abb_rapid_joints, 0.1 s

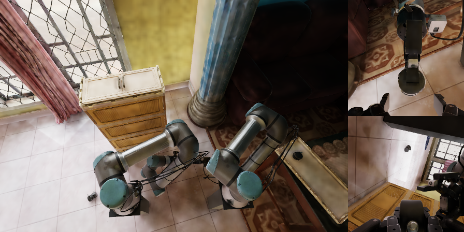R joints 44 1 133 -158 -39 -89, 274 -92 329, 16 95 -26, -28 29 91, 36. L joints 27 4 126 -265 -100 -146, 276 -47 340, 17 -71 -68, -95 6 -30, 72. Camera -124 43 1628, 54 -3 -84, -6 -100 0
T_ROB_R: MoveAbsJ [44.3,1.1,132.8,-158.4,-39.0,-89.1], vmax, fine, tool0;
T_ROB_R: g_MoveTo 36.4;
T_ROB_L: MoveAbsJ [27.1,3.6,125.9,-265.5,-99.9,-146.0], vmax, fine, tool0;
T_ROB_L: g_MoveTo 71.8;

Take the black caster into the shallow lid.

T_ROB_R: MoveAbsJ [34.3,-13.2,133.4,-140.9,-56.3,-97.2], vmax, fine, tool0;
T_ROB_R: g_MoveTo 0.0;
T_ROB_L: MoveAbsJ [37.3,12.4,120.5,-272.5,-107.2,-159.6], vmax, fine, tool0;
